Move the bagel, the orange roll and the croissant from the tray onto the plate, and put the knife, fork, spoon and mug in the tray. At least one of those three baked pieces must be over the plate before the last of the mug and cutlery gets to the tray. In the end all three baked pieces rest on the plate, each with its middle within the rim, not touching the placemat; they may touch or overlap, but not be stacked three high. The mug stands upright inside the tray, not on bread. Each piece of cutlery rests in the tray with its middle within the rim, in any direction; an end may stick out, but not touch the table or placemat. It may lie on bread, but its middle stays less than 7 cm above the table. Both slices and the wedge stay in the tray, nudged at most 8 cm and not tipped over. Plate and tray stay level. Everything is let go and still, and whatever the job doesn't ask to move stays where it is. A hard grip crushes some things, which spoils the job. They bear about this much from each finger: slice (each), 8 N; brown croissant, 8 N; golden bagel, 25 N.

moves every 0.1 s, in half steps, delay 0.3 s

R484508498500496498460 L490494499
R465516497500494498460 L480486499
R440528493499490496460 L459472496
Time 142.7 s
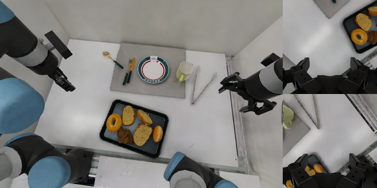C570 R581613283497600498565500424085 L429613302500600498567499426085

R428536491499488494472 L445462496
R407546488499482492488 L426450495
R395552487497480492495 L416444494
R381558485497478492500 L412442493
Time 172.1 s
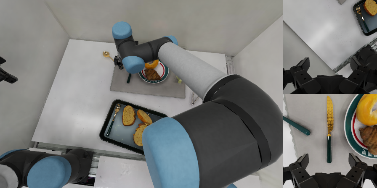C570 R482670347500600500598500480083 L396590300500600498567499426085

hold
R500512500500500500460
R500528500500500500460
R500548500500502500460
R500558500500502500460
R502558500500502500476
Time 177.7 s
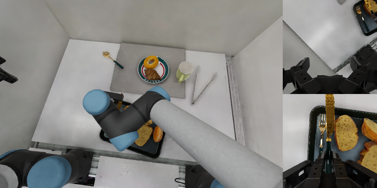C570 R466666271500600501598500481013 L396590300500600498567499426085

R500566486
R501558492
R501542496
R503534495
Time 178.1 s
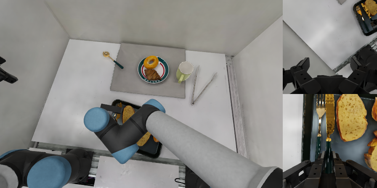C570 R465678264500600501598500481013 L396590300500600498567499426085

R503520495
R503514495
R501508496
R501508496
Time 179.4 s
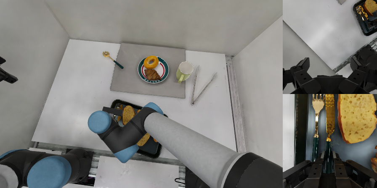C570 R465684264500600500598500482021 L396590300500600498567499426085

R501422504
R517400516
R532392528
R567408553500498502500
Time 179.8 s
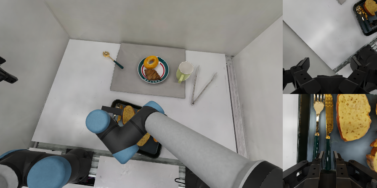C570 R465675264501600500598499482020 L396590300500600498567499426085

R587430570
R607460583500496502500
R610474585
R614486586
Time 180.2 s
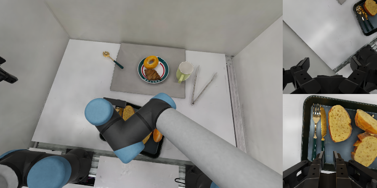C570 R473661270500600500599500483020 L396590300500600498567499426085

R614486586500498500500
R616486584
R616486584500496500500
R616486584
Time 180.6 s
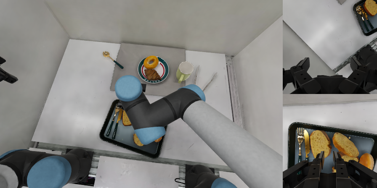C570 R493657285500600500599500484020 L396590300500600498567499426085

R614486586502496500500
R614486586
R616486586500496500500
R616486586
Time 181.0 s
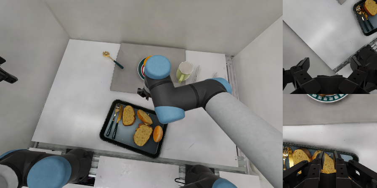C570 R517654302500600500599500486020 L396590300500600498567499426085

R616486588
R612486584502498500500
R609488583500496500500
R600488574
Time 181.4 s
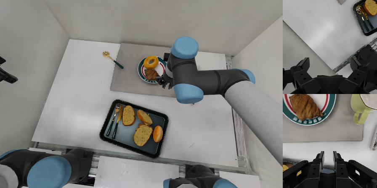C570 R538652318500600500599500488020 L396590300500600498567499426085

R594490571
R582490561
R575492558502498500500
R562492547
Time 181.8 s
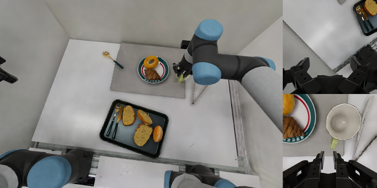C570 R557651332500600500599500489020 L396590300500600498567499426085

R555494542
R543494532
R539494529
R520496515
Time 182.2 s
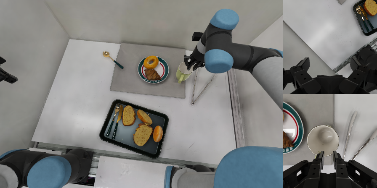C570 R569650341500600500600500490020 L396590300500600498567499426085

R509498509
hold
hold
hold
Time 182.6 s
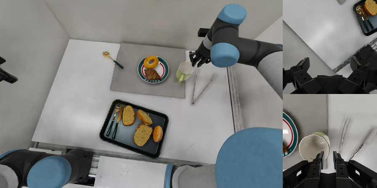C570 R573649344500600500600500490020 L396590300500600498567499426085

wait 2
R500512502500500500508
R498526502500500500508
R498544502500500500507
R496552501
R498552500
R498544498
